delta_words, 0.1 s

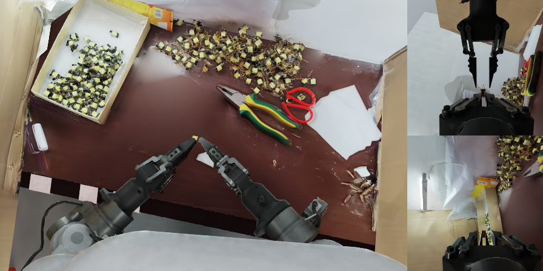R 3 928 164, -64 24 73, 20 97 -15, 26. L -22 935 168, 75 -5 66, 20 97 -14, 9. Camera 1079, 0 98 19, 100 0 0

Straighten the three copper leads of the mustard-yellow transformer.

R right 1 down 4 near 1 open 1 L right 0 tipaway 0 close 9
